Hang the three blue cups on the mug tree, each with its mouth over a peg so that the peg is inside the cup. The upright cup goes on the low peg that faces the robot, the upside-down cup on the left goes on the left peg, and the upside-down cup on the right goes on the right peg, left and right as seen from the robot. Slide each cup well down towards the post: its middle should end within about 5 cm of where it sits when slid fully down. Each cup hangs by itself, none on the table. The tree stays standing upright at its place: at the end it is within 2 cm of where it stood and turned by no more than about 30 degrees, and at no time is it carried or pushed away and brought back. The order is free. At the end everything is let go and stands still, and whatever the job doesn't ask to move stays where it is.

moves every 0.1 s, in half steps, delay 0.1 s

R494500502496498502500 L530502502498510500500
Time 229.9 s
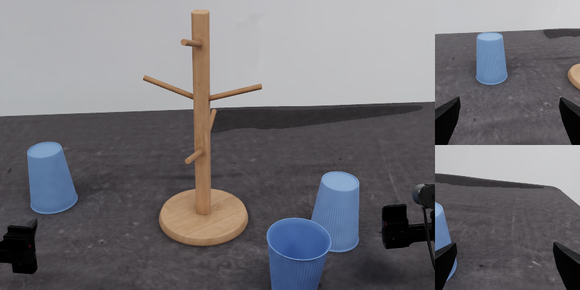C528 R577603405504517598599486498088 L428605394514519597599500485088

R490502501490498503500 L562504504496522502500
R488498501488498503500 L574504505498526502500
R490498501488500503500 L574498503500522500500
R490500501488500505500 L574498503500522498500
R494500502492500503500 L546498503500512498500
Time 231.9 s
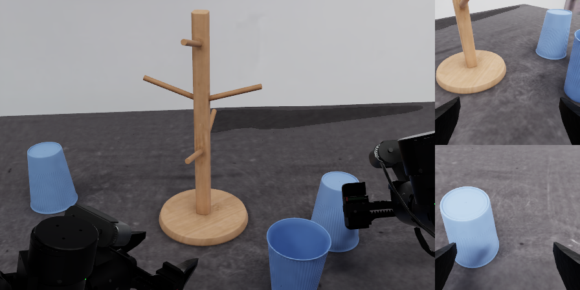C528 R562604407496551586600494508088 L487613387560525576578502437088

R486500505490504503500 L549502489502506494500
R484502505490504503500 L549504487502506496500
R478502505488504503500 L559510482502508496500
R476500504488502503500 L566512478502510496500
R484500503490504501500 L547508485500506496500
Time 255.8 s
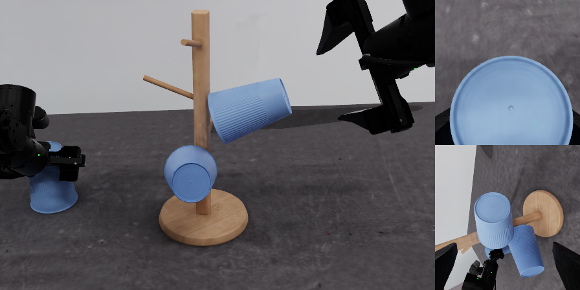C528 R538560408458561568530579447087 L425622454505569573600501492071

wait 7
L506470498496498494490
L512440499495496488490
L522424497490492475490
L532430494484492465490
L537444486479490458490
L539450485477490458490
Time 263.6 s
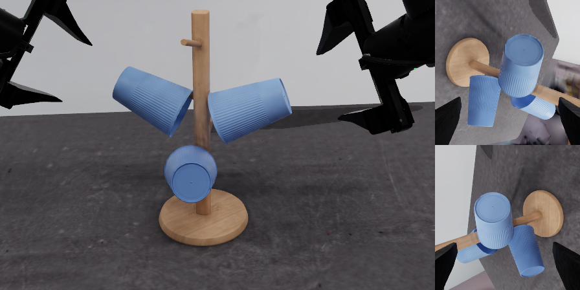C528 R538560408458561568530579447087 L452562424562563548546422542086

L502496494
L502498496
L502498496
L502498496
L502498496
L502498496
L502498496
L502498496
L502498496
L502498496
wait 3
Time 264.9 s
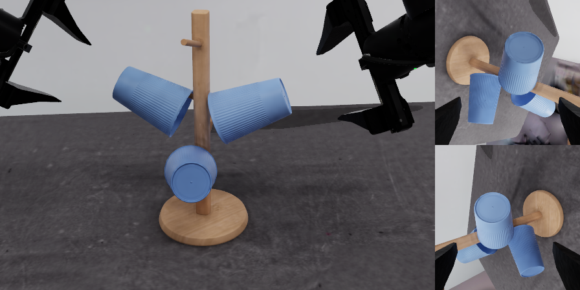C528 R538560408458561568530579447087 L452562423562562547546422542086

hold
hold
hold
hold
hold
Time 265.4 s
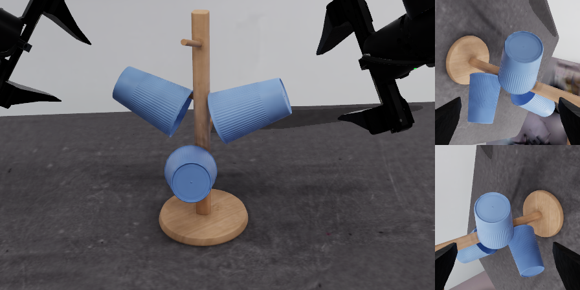C528 R538560408458561568530579447087 L452562423562562547546422542086

hold
hold
hold
hold
hold
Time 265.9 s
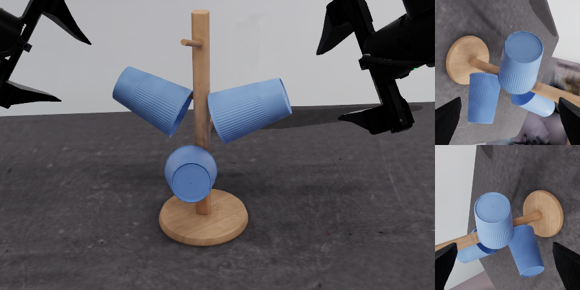C528 R538560408458561568530579447087 L452562423562562547546422542086

done
